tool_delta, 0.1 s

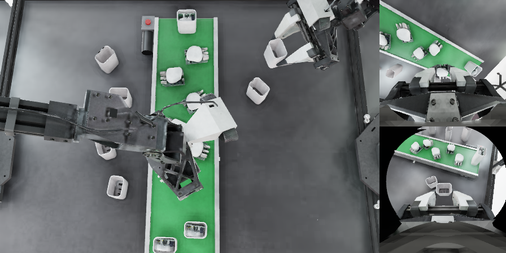R 174 728 372, -70 69 -20, -32 -5 95, 42. L -33 712 132, 11 99 0, 47 -5 -88, 34. Camera 817, -2 96 28, 100 2 0

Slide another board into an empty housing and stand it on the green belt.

R555481509491513501458 L515487441481540514466
